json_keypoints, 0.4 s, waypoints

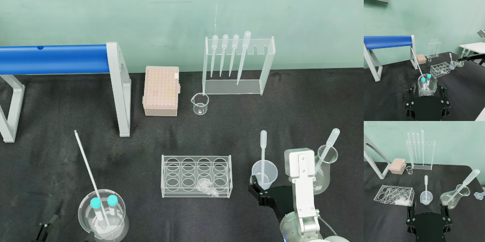R 475 -187 134, 80 9 -60, 11 -99 0, 70. L 366 195 175, 85 -44 -29, -43 -90 10, 70. Camera 170 -2 984, 46 0 -89, -1 -100 0
{"right": {"points": [379.2, -197.1, 205.3, 469.9, -142.3, 133.5, 479.8, -231.3, 133.9]}, "left": {"points": [263.7, 247.9, 209.8, 346.9, 155.1, 179.9, 385.2, 235.9, 170.9]}}

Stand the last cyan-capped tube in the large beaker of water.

{"done": true}
